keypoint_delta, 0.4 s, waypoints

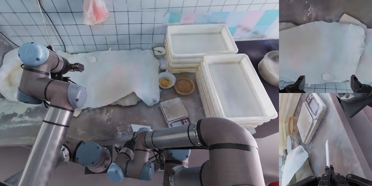R -20 943 261, 31 60 74, -22 80 -56, 2. L -351 620 495, -4 87 48, -100 -1 -7, 88. Camera 1041, -1 86 50, 100 1 0

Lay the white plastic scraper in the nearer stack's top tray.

R489464614543555413542538410
